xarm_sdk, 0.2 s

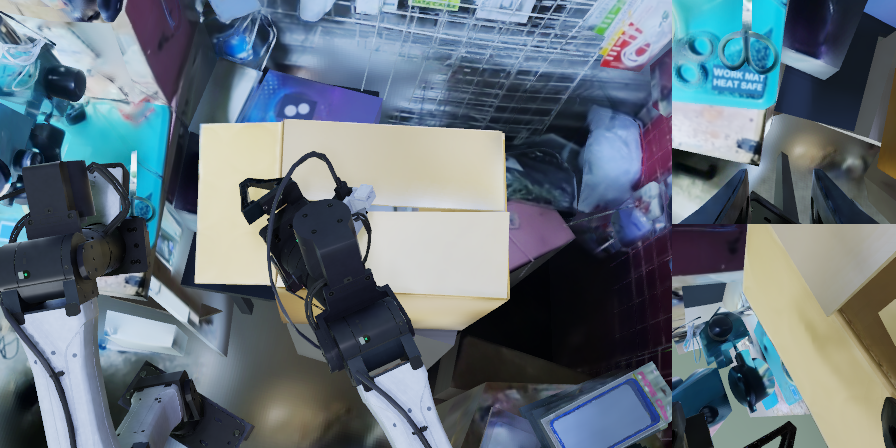R 267 196 342, 32 81 -49, -19 -45 -87, 98. L 161 355 285, 35 24 -91, 57 -82 1, 31. Camera 69 -15 1054, 30 17 -94, 49 -87 0
right.set_servo_cartesian([267.2, 196.0, 342.1, -119.3, 0.8, -21.6])
right.set_gripper_position(850)
left.set_servo_cartesian([161.0, 355.3, 285.1, 179.7, -25.1, 34.6])
left.set_gripper_position(272)

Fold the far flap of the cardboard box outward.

right.set_servo_cartesian([292.7, 154.1, 337.5, -115.6, 0.3, -37.7])
left.set_gripper_position(274)
